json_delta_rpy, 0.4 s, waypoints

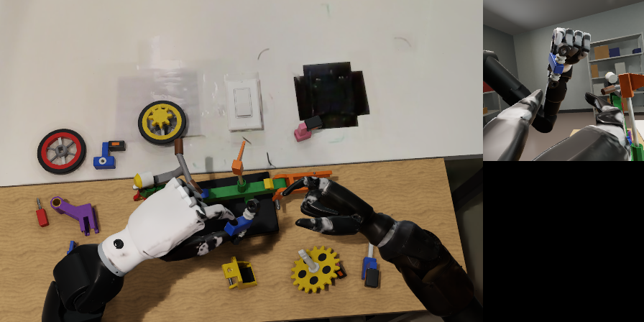R 383 -93 244, -17 90 39, 96 24 -12, 44, tips 17 82 171, 14 140 190, 6 91 124, -8 97 116, -31 110 118. L 347 4 302, -3 -88 -47, 50 -42 76, 15, tips -11 100 162, -12 141 168, -3 110 116, 11 112 111, 35 114 109. Camera 139 15 1118, 35 -4 -94, -12 -99 0

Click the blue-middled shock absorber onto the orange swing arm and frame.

{"right": {"position": {"x": -8.6, "y": 41.2, "z": 5.0}, "rotation": {"roll": 15.9, "pitch": 8.0, "yaw": 15.2}, "grip": 0.42, "thumb": {"thumb_x": 0.0, "thumb_y": 0.3, "thumb_z": -0.1}}, "left": {"position": {"x": -1.0, "y": -0.2, "z": 0.7}, "rotation": {"roll": -0.1, "pitch": 0.0, "yaw": -0.2}, "grip": 0.00, "thumb": {"thumb_x": -0.1, "thumb_y": -0.7, "thumb_z": 0.2}, "index": {"index_x": 0.0, "index_y": 0.4, "index_z": 0.1}}}
